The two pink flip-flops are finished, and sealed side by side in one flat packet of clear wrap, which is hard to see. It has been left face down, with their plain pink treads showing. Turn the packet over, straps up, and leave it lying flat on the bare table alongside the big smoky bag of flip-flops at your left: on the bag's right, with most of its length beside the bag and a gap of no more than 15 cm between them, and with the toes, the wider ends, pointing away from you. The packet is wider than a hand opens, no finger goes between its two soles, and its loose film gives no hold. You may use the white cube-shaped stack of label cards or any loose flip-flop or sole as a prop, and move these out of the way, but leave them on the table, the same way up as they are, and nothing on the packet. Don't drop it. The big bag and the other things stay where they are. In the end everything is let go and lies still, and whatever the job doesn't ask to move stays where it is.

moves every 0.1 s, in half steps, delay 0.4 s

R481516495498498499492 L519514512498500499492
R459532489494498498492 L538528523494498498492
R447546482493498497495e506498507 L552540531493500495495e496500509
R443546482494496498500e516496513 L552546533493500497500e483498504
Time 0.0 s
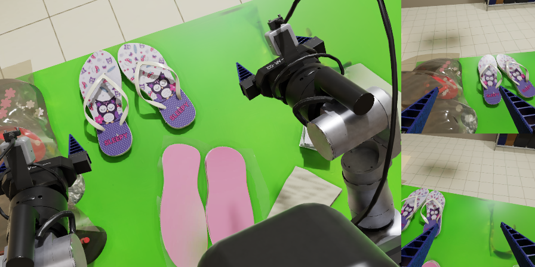C577 R531727351458559569584498554104e582721258 L429726305478557579596501527104e463722202

R449548482494494493500 L543546527491500501500
R451552481493496495500 L544548525493500497500
R449552482493496497500e503498514 L542550525493500497500e491498512
R453554482493496497500e514494525 L536552523493500497500e477496510
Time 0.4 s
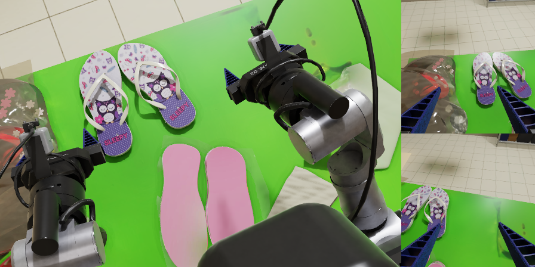C577 R523733349458561567584499554097e581721258 L436732309477561576596500528096e464722204

R458554488496496494500 L529554520492500499500
R458558486493496495500 L526558516492498499500
R459558484493496497500e500496523 L528558517493498497500e482496512
R462560487495498496500e507492531 L522560515493500497500e468492511
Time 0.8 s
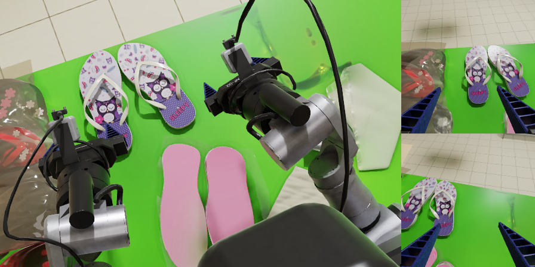C577 R513743345458566563583499556097e581721260 L444743314478565573596500529096e464722206

R464564488496496494500 L515564512492502499500
R465564486493496495500 L518566509493500497500
R469566486493496495500 L512566507493498497500e482494512
R472562489493496495500e497492531 L509564505492498499500e471492514
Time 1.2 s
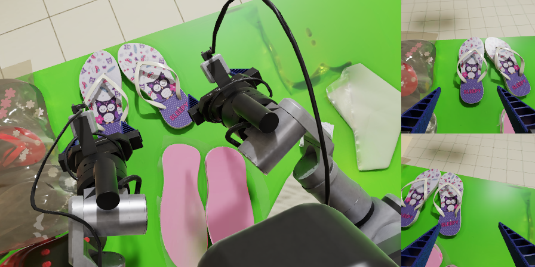C577 R506753343458569559582500557097e580720263 L449753317478569569595499531096e463722208

R476556489494498498500e503490537 L501556503493500502500
R482544495497498497500 L503546503
R486538492 L499538502496498499500
R489528496498498499500 L502530501e476490512
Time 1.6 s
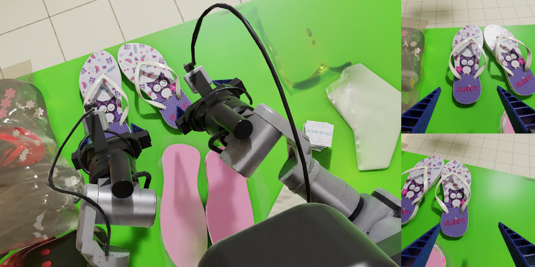C577 R498768340460573555580500560097e578720265 L452767319479573565595499532096e460721211

R491524495e503490525 L501524503e468488511
R493518497498498499500e505488532 L496520499497502501500
R493516497 L500516500
R493512497 L497512501
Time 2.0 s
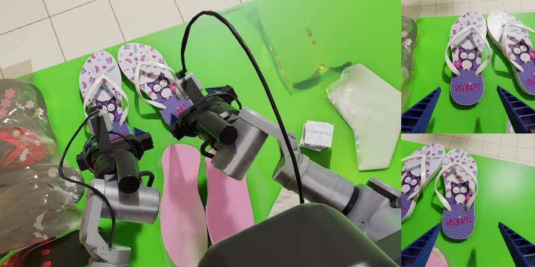C577 R495777339460575553580500560097e577719270 L453776320479575563595499532096e458720213

R494512498499500497500 L500512500
R494510500e498492521 L500512500498500499500e483492511
R494510498e502490522 L502512501e480490514
R498510499 L497510501
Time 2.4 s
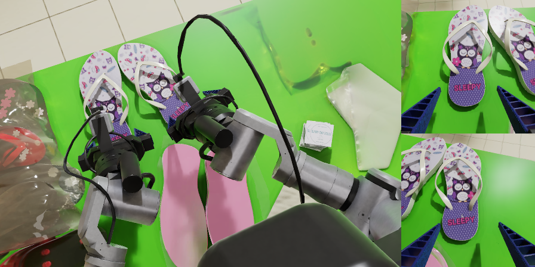C577 R494780338460576552579500561097e577717273 L452780320479576562595500532096e454719214

R498506499 L500506500
hold
hold
hold
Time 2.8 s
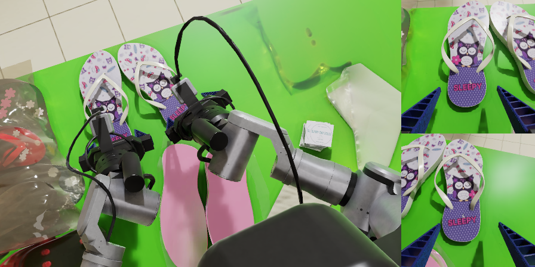C577 R493782338461576552579500561097e577716276 L453782320479576561595500532096e452718215

R486510497498502499500 L495512502
R478520496 L494522504
R477518498499502502500 L496522500497498501500
R489518500 L501518503
R492516499500502500500e491492518 L501518503e492494510
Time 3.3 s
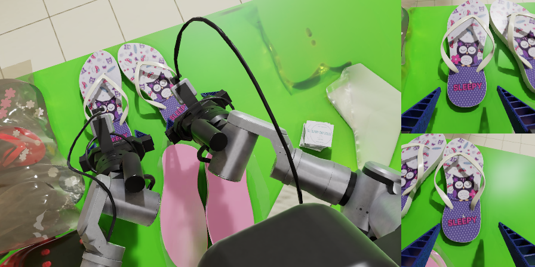C577 R493783338461576551579500561097e576716276 L452783320479576561595500532096e452718215

R494516500e494490521 L499518502e488494508
R496512500 L497514501
R500508500 L500508500
R498508499 L500506500
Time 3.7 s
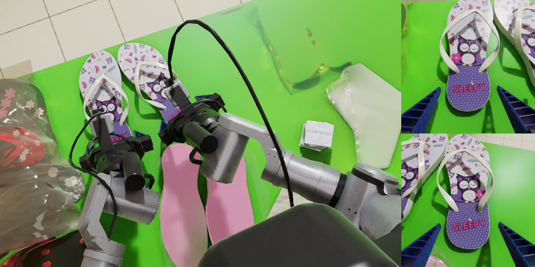C577 R489787338461576551580501559097e572716276 L452787320479577561594500533096e453718217

R497510501 L502506501
R500512500e498492516 L502508501
R500510500e499490519 L504508501e491496507
R500506500501500498466 L504504501500500500466e491494507
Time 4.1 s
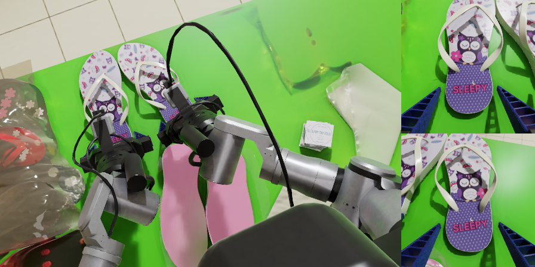C577 R489789338462577552581500559097e572715278 L451790320479577560594500533096e451717218

R500502500500502500466 L499502502500502500466
R500498500500500500478 L500500500500500500479
R500500500500500500491 L498500499500500500491
R500500500500500500492 L498500499500500500491
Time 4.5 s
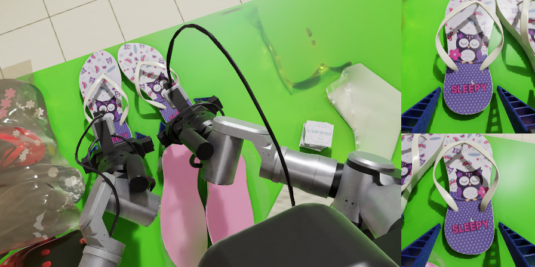C577 R488791338462577552581500559090e571714280 L451791320479577561594500533090e451717218

R500500500500500500492 L500502500500500500491
R500500500500500500492 L500502500
L501500498
hold
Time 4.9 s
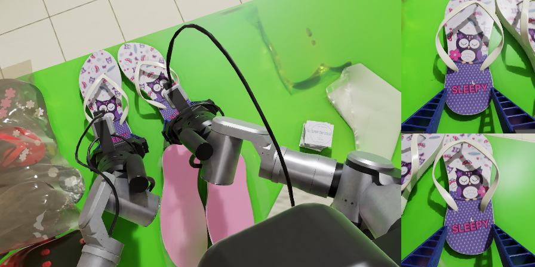C577 R488791338462577552581500559071e571714280 L451791321479577561594500533072e450717219

hold
hold
R507490503 L502494501
R516480508504502501490 L503488503502502501490
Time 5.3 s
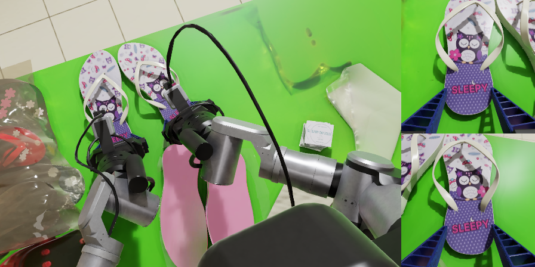C577 R488791338462577552581500559071e572714280 L451791321479577561594500533072e450717219

R540476520505506504490 L517482511504506501490
R557480524503506503490 L526482516506510502490
R553486523502506501490 L526484516504508501490
R550488521502506501490 L537484521504510501490
R557488524501506503490 L548484525504514501490
